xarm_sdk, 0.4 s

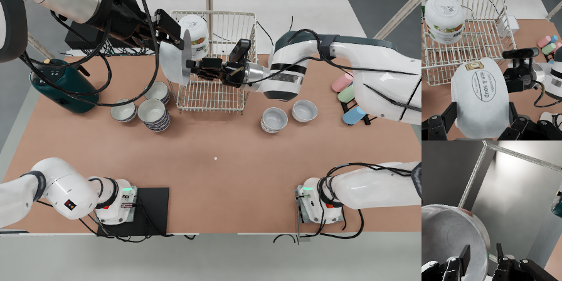R 346 89 539, 3 97 23, 41 20 -89, 40. L 299 120 646, 36 -46 -81, -31 -88 36, 73. Camera -55 18 936, 36 1 -93, -1 -100 -2
right.set_servo_cartesian([345.6, 89.0, 538.8, -75.3, -23.1, -7.7])
right.set_gripper_position(376)
left.set_servo_cartesian([299.5, 120.4, 646.0, 156.2, -27.5, -8.0])
left.set_gripper_position(692)

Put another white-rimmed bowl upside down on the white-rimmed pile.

right.set_servo_cartesian([345.8, 87.4, 535.0, -76.0, -23.2, -7.8])
right.set_gripper_position(383)
left.set_servo_cartesian([298.4, 122.7, 648.2, 156.2, -27.9, -7.8])
left.set_gripper_position(312)
